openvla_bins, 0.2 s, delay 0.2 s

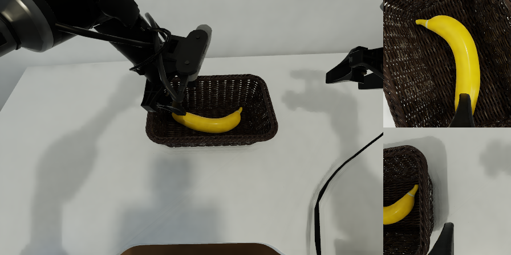R 291 -90 382, -22 5 97, 97 11 22, 70. L -14 -62 407, 45 45 77, -31 89 -34, 60. Camera 486, -3 -54 -84

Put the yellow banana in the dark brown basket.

128 128 128 128 128 128 179 128 127 129 128 128 128 152
